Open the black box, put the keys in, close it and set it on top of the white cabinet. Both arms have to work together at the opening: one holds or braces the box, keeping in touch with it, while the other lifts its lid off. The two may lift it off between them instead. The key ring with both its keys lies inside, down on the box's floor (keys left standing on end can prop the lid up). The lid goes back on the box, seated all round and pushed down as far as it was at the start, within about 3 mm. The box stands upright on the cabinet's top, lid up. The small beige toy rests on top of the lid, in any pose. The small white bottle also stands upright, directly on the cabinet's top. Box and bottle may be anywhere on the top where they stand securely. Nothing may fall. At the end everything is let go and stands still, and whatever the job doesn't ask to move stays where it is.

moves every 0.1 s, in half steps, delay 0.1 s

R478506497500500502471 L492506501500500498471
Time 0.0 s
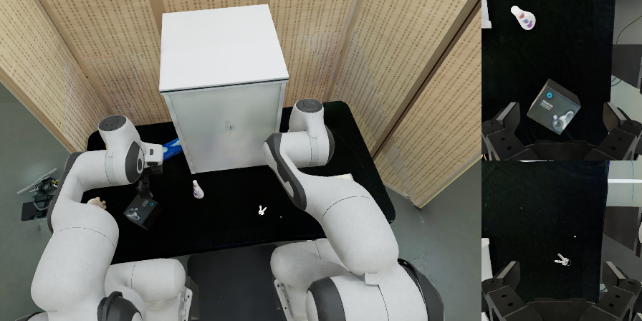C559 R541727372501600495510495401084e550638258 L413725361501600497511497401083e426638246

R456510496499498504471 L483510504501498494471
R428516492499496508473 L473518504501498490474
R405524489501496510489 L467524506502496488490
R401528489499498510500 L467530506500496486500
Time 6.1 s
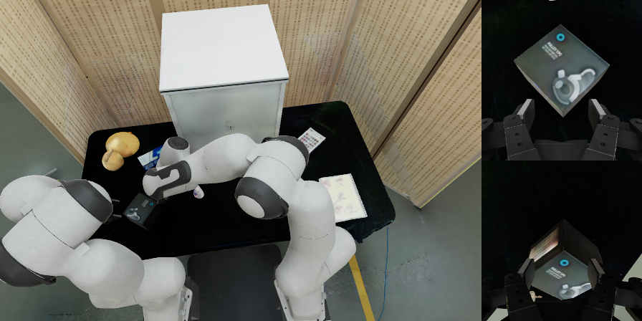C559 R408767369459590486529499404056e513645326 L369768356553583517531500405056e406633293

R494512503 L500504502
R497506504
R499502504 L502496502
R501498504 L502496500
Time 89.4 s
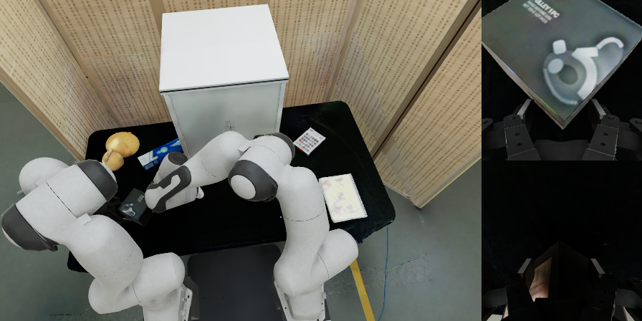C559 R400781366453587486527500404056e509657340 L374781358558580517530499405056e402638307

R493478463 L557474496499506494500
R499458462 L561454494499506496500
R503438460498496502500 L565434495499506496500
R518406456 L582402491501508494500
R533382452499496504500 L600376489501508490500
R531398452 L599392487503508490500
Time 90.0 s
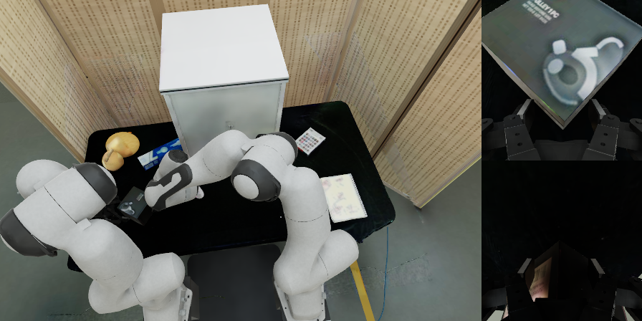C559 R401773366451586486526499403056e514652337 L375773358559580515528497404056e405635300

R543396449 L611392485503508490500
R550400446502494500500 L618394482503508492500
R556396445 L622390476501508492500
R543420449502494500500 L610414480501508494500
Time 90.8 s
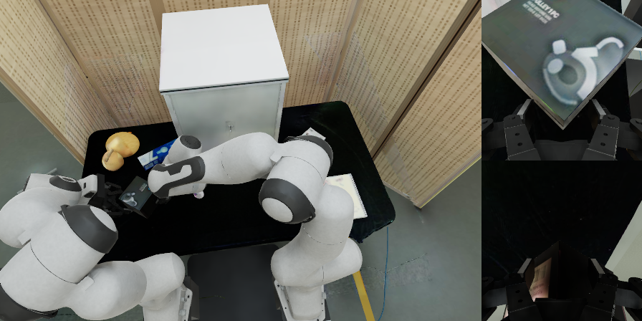C559 R415747364448584486523498403056e527636313 L389748356563576514525497403056e415631272

R564404446504494501500 L625394470503508496500
R566404446506494501500 L625396470502508498500
R568406447504494501500 L623400468502508498500
R568408447504494503500 L627398475502506498500
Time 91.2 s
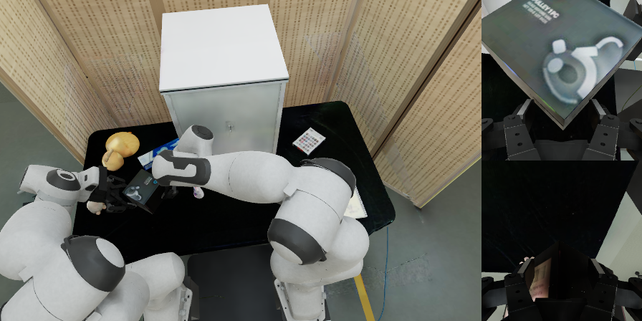C559 R424734362446583486522498402056e531632295 L398735355565575514524497403056e420633260

R566410446503494504500 L628396479503506496500
R564412446503494504500 L625394483503506496500
R562414446501494506500 L627392487503506494500
R562414448501496506500 L625392489503508494500
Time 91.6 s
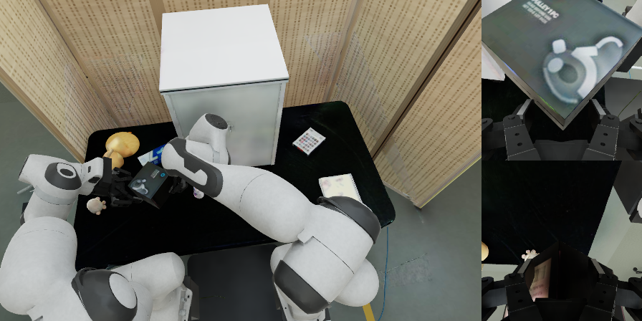C559 R435719361445583487521499402056e534633276 L409720354566574513522497402056e426637248

R560418447501496506500 L622392490503508494500
R559418451 L622394490503508496500
R559420453500496502500 L620394490503506496500
R558420457498496500500 L620396490501506496500
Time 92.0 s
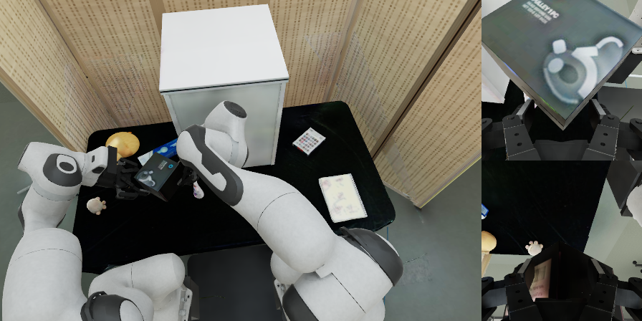C559 R445703361441580488520500402056e539636264 L419705354568573512520498402056e428641241

R558420461496496497500 L620396490501506496500
R557420465496498497500 L618396492501506494500
R555420467e518520458 L614394493503506494500
R553420469496498499500e515518464 L611394497501506496500
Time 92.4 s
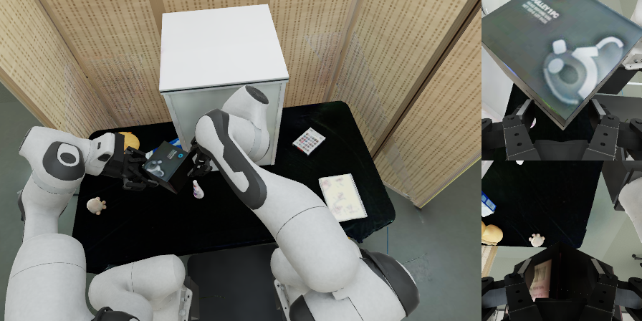C559 R456688361438578489518500402056e542638258 L430691355570571510517497402056e429643237

R552422471 L609396499501506496500
R552424475496498499500 L608396504501506496500
R551426479496498499500 L608396508499506496500
R548426486494498499500 L605396512499506496500
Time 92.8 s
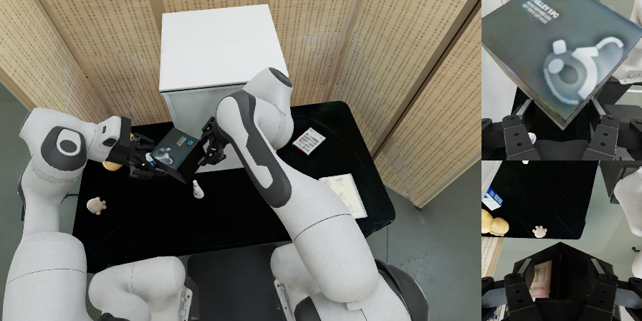C559 R466673362435575490517501401056e545639255 L440676357571570509515498401056e427643237

R545428492492498499500 L605396516499506496500
R545428498492498499500 L604396522499506494500
R542430504492498497500 L601396528499506494500
R539432511492498497500 L598398535497506494500
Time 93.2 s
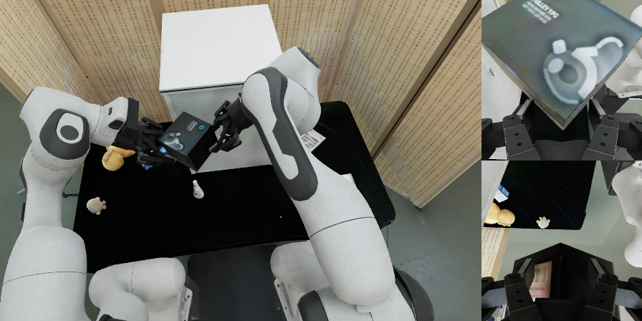C559 R476658364431572491515502401056e546639256 L450662359573568509514499401056e426642239

R536432519490496499500 L595398541497506496500
R533432527490496501500 L592398549497506496500
R530432534490496501500 L592396555497506496500
R523432541490496503500 L586398562497506494500
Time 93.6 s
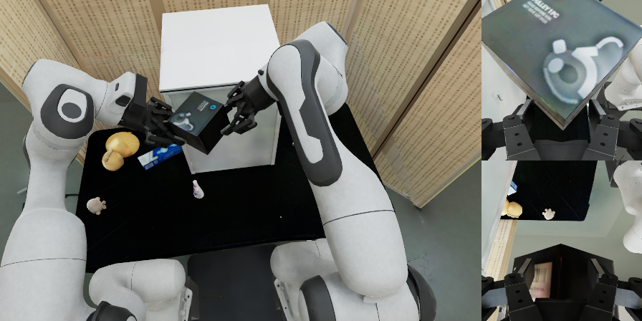C559 R486643370427568492513502401056e547636263 L460646366574566508511499401056e424637248

R516430547489496505500 L584400568497506494500
R509434556489496507500 L576404577497506494500
R504436563489496507500 L571406584497506494500
R495444568489496509500 L561416589497506494500
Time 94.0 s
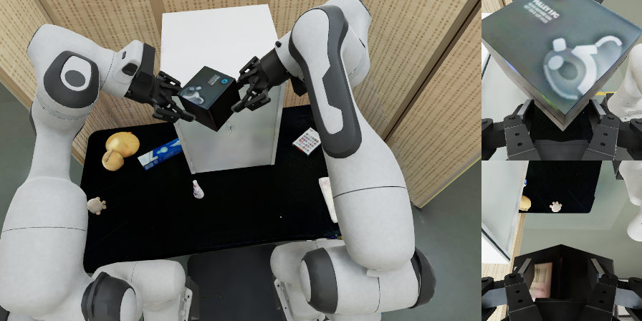C559 R492632380424565494510502401056e548633274 L466635377577564506509498400056e422633261

R486452571489494509500 L554424590497506494500
R481466554489494507500 L547438573499504494500
R472474557491494505500 L539446574499504494500
R468478560491494505500 L534448577499504492500
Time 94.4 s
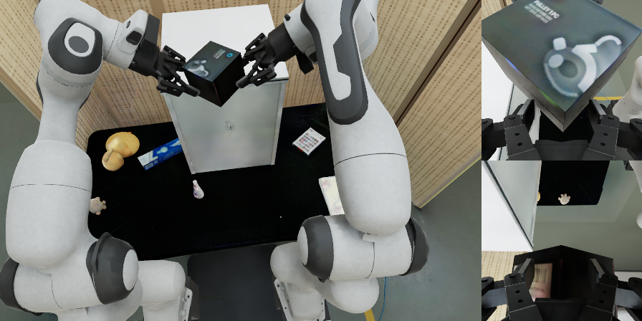C559 R493626392422562494509502400056e548631286 L467629390578563504507498400056e421631276

R465480548491494505500 L532452563501504494500
R458486557493496505500 L527458570501504494500
R453492564493496507500 L524464576503506494500
R452494558493498505500 L523468570503506494500
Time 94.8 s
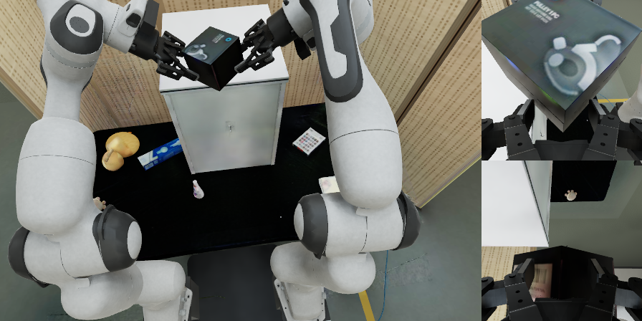C559 R492624401421561495508501400056e548630295 L466627399579561502505497400056e421631287

R445502565493498505500 L516474577505506495500
R438508570495498505500 L511480580505506495500
R438508558495498505500 L511480570505504495500
R433514562495498505500 L507486572505504495500
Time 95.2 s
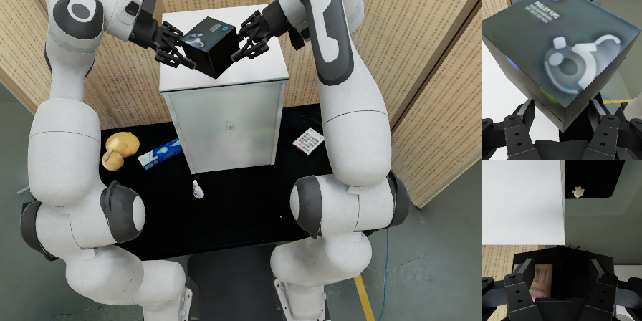C559 R489626413419559496506501400056e547631305 L463629411580560501504497400056e420633299

R431518563495498505500 L502488573505504493500
R435514552495498505500 L506486563505504493500
R435520548496498503500 L506490559505504493500
R438522542496498503500 L507490551505504495500
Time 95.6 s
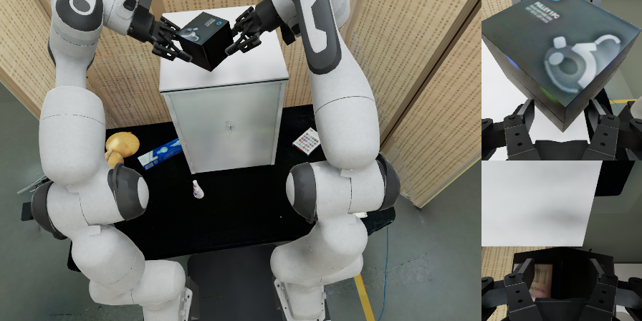C559 R485629423419558496505501400056e546633313 L459632421581559500502497400056e418636310

R441522534 L510488544505504495500
R446520527 L513486536505504495500
R451514516 L519478525505502495500
R455514508496496499500 L524476517505502495500
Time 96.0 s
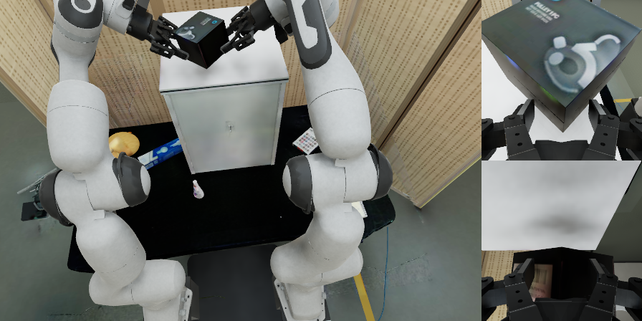C559 R482633429419558497505501400056e545635319 L456636428582558499501497400056e417640318

R458514500 L525476511505502495500
R460516497 L527476510507502495500
R460520495498498500500 L527476508507502495500
R460522495 L527476508505500495500
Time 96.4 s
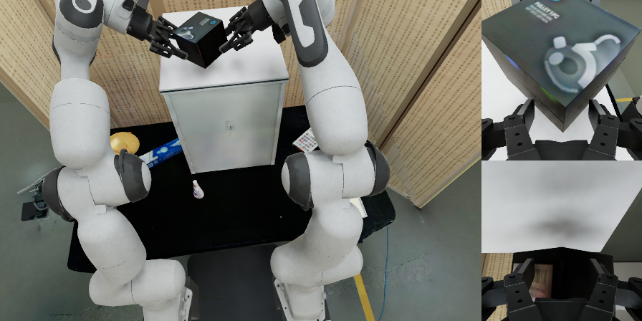C559 R481634431418558497505501400056e544635321 L455638429582558499501497400056e416641320

R460526495 L527478510505500495500
R463528493 L527476508505500495500
R465524491 L529474506505500495500
R467522488 L532470504505500495500
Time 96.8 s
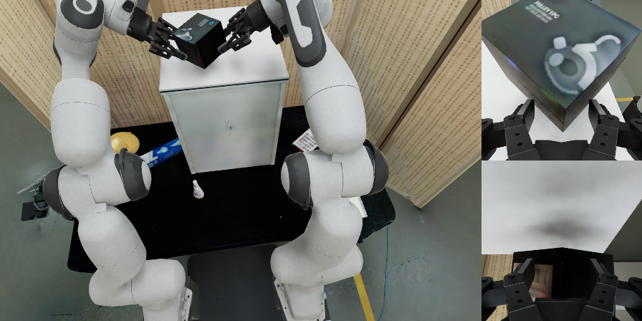C559 R480636432418558497504500400056e544635321 L454640431582557499500497400056e416642321

R468518486 L532466502507500495500
R468516486 L532464500506500497500
R468516486 L532464500506500497500
R468516486 L532464500504500497500
R468516486 L532464500504500497500
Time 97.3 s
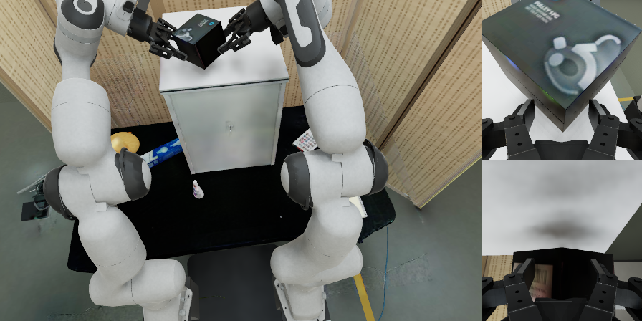C559 R480636432418558497504500400056e544635321 L454640431582557499500497400056e416642322

R468516484 L533464498504500497500
R468516484 L533464498504500497500
R468518484 L533464498505500495500
R468518484 L533464498505500495500
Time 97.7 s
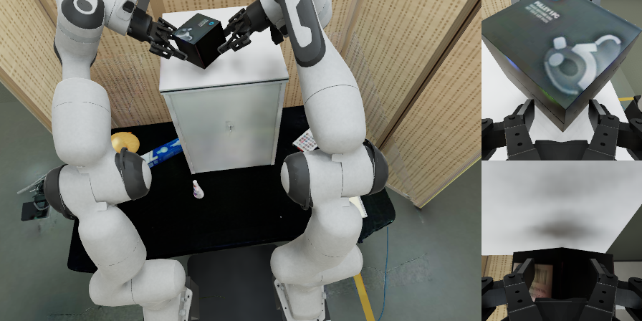C559 R480636432418558497504500400056e544635321 L454640431582558499500497400056e416642322

R466536481500494498500 L533476494506496499500
R466552481500492498500 L532486490506494501500
R464562481500492498500 L532498490506494501500
R464566479500494498500 L530508488506492501500
R463564473500494498500 L530512484506492501500
R464558469503494496500 L533512480506492501500
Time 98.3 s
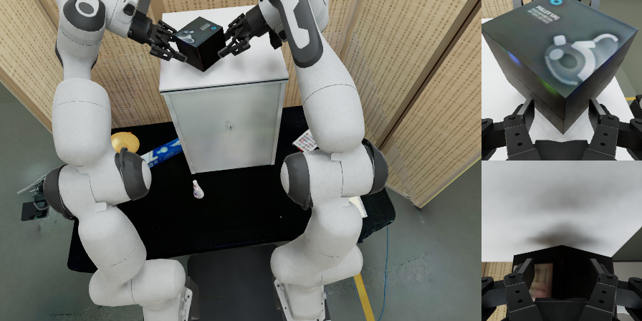C559 R479643434418557497504500400056e544635321 L453644433582557500502498400056e416641320

R467544463503494496500 L535500477506494501500
R469538462503494496500 L537498477506496501500
R471534462503494496500 L537498477506496503500
R471530464503494496500 L539496477506496503500
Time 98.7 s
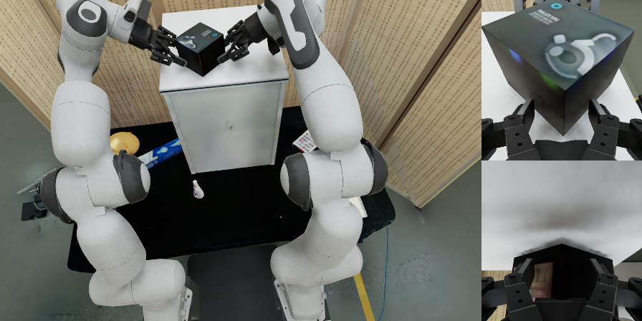C559 R479646434418557496505500400056e544635320 L453647432582557501502498400056e416640318

R471532464503494496500 L539498479506496503500
R471534464503494496500 L539498479506496503500
R471530464 L539494479506496503500
R471530464 L537500479504496503500
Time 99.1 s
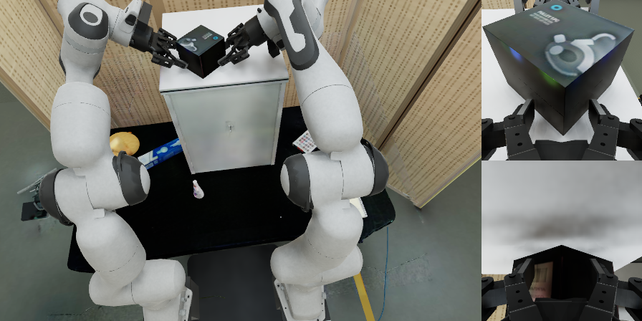C559 R479648434418557496505501400056e544635320 L453648432582557501503499400056e417639317

R471536464 L537506479
R471536464 L537506479
R471536464499494496500 L537506479
R471536464499494496500 L537506479
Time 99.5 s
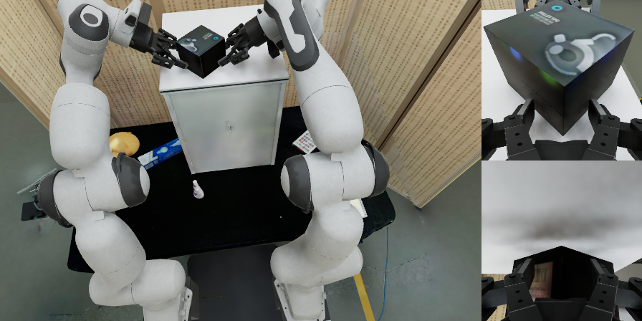C559 R479649434418557497505502400056e544635319 L453648432583556503504499400056e417639316

R471536464499494496500 L537506479
R471536464499494496500 L537506479
R471536464499494496500 L537506481
R471536464499494496500 L537506481
R471536464499494496500 L537506481
R471536464499494496500 L537506481
R478526471497494496500 L531500480
R483516476495494495500 L523496479499494504500
R495516479497494496500 L513496478499496504500
R505518480497494496500 L501496474
R517502490497494496500 L486490482499496506500
R530488500495494493500 L471486490499494508500
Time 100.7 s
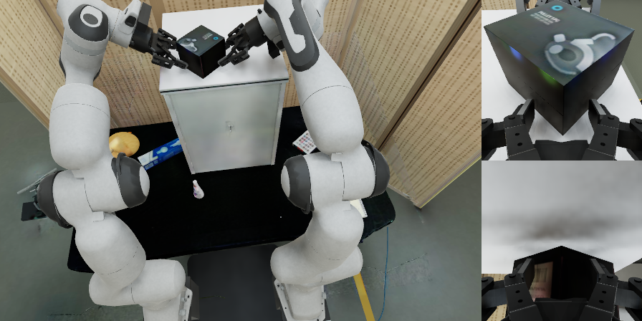C559 R479648434418557497505501400056e544635319 L452648432583556503504499400056e417639316

R552468503495494491500 L449470491501492508500
R572454508497498490500 L432456493501492508500
R565464509497500490500 L441456492501492508500
R573470496496500487500 L438458494499492508500
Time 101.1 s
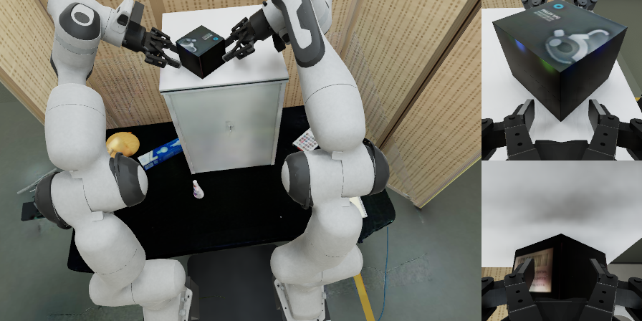C559 R485641433419558495507502400056e545636322 L445645431582557504505500400056e415639316

R575474482496500485500 L438464494499492508500
R578476472496500485500 L438468494499494506500
R584478459496500481500 L430474493499492506500
R588482447497500479500 L426480492497492504500
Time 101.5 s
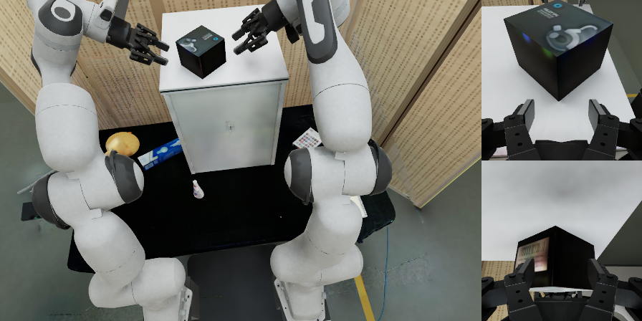C559 R494635431420560494508502400056e547636322 L436642430581559506507500400056e412640317

R587484435497502479500 L427482490499492504500
R583490422497502477500 L425490488499492504500
R578496412497502475500 L425498486501492504500
R575504405499500476500 L425502484501494504500
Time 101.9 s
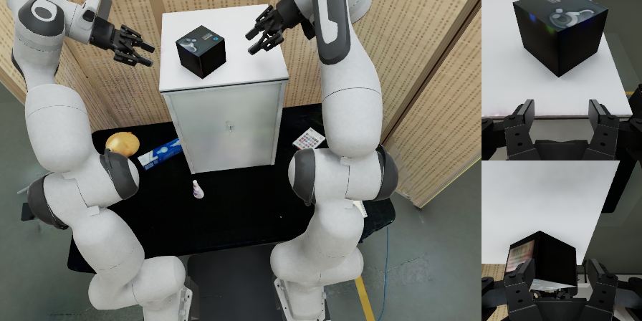C559 R504631423425566494509501400056e548635318 L425643428580560507510498401056e409641318

R566518398499498476500 L422512479501494504500
R559532391499496476500 L421522475501492504500
R551540392499494476500 L423526475501492504500
R541554392500492474500 L423536470501492506529
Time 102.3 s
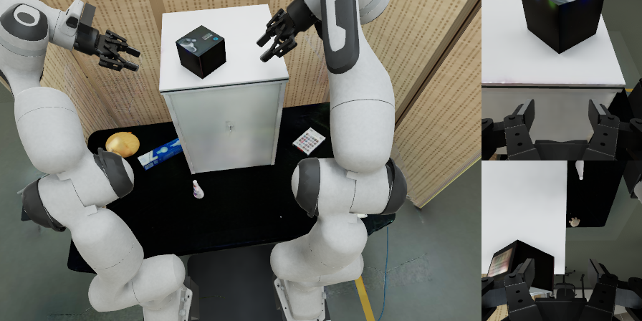C559 R511630411432573493511501401056e549632310 L413646426579560510513499401056e407641317

R531564391501492474500 L424544464499492506529
R522570396501492474500 L431546460499492508527
R510580398502490472500 L433548455499492508513
R501588403504488470500 L434550451499492508500
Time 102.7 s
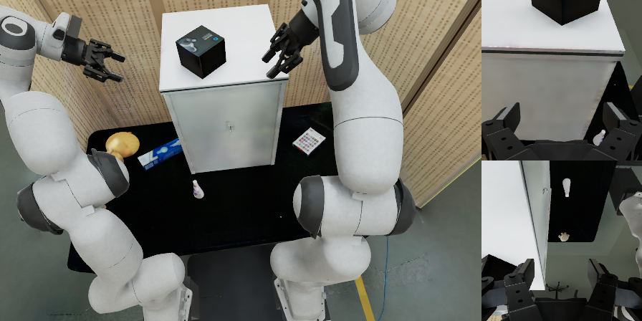C559 R513635398441580491515499401056e548631298 L402654424579561511515499401085e404641316

R494594408506488471500 L436552447501492508500
R485600417508488471500 L439552443501492508500
R480604423508488471500 L443554442501490508500
R478608426508488469500 L445554442501490508500
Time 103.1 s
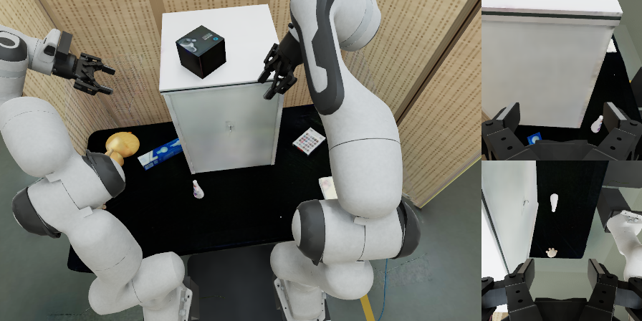C559 R509644388451586488521499402056e546631287 L391663420578562512517498401085e403640314

R475610432510486469500 L449554443501490510500
R474612438510486469500 L451556443503490510500
R475612442510486469500 L453556445503492510500
R475614446512486469500 L455556444501492510500
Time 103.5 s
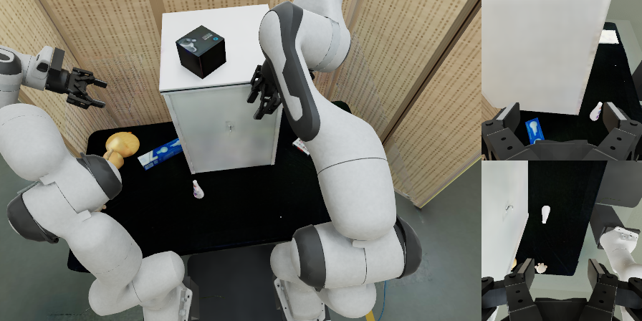C559 R502656381461591488528499404056e544632278 L382673415576563514520498402085e402639312

R476612452512486469500 L457558444501492510500
R476612456512484469500 L457558446501492510500
R475612460514484470500 L459558444501492510500
R477612465514484470500 L459558444501492510500
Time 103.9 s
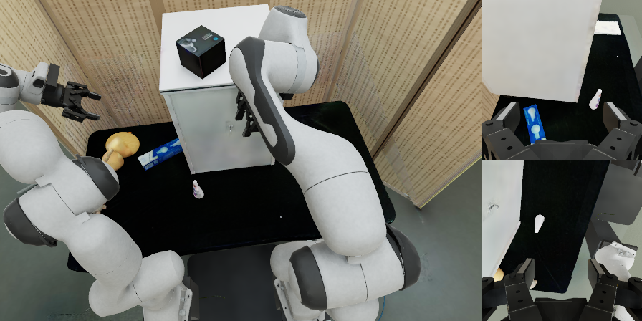C559 R493668376472595489534499406056e543633272 L375683411575564516522498403085e402639310

R478610467514484470500 L461558444501492510500
R496586473511488475500 L476538452501494508500
R497584477511488475500 L476538452501496510500
R494586481513488476500 L472542452501496510500
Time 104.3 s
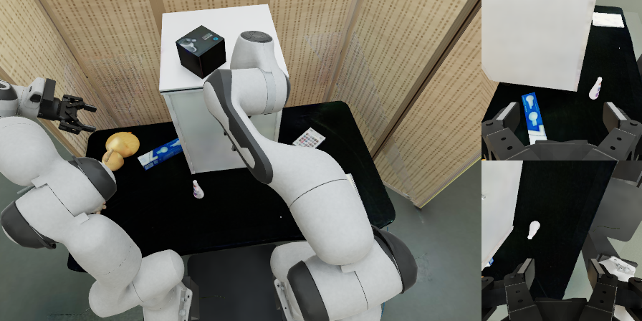C559 R486679372481598490541499409056e541634269 L369692407575564517524498403085e401639309

R486596482516486472500 L466550449500494512500
R478604481516484470500 L461560446501494510500
R476608481516484470500e498506482 L459564444501494510500
R478608483516484470500e499504490 L459566444501496510500
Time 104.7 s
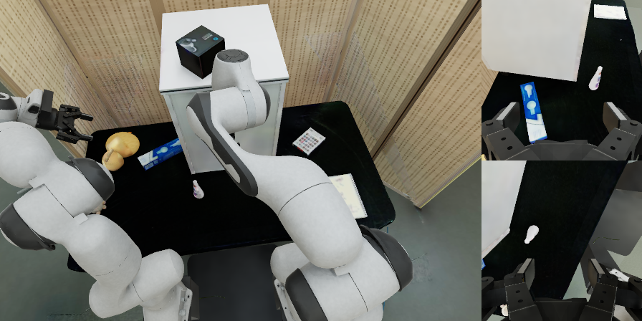C559 R479690370490599495548500412056e540634268 L363700402573565519527498404085e400639308

R477606489516484470500 L457568448500496512500
R476606495516486472500 L456570450498496512500
R472608500516486472500 L454574451498496512500
R487584504511490477500 L469554463497498510500
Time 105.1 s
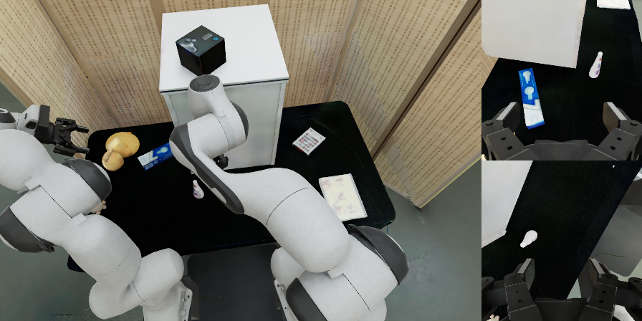C559 R470703368500600502556502417056e539634268 L355711396571567521529499404085e398639308

R487584506511490477500 L467558463497498510500
R485586508513488476500 L463562461497498510500
R479596509516486474500 L455572458496498512500
R471606506516484472500 L450580453497498510500
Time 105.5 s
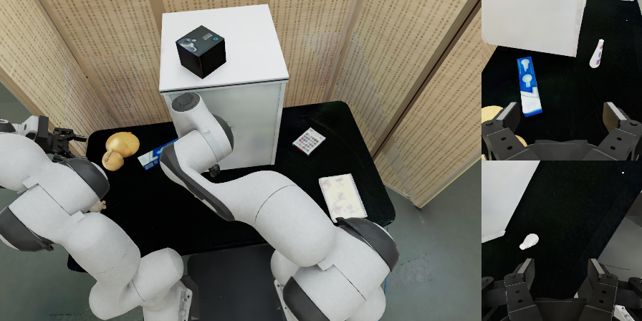C559 R464712368507599508562502422056e537633273 L350720392570568522531499405085e396641310

R471610508516484474500 L448584451497498510500
R470608510518482474500 L448584451497500510500
R474606515517482476500 L450584453496500512500
R478602517517482476500 L450582453496500512500
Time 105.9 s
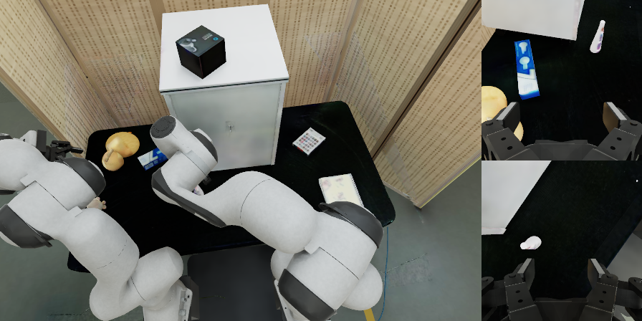C559 R456724367516597517569502428056e533632280 L342733387569569523533499405085e392643312

R477600519517482476500 L452582455496500512500
R491578519513488482500 L467556463497500510500
R489576519512486483500 L467556463497500510500
R487574522514484484500 L463560463497500510500
